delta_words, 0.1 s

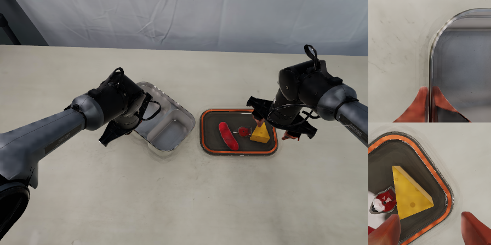R 233 556 305, 11 99 9, 81 -4 -59, 60. L -150 569 319, -17 96 23, 63 -7 78, 4. Camera 648, 0 86 50, 100 0 0

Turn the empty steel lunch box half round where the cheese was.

R open 1 L right 6 up 9 away 1 tipaway 1 tipright 1 close 4
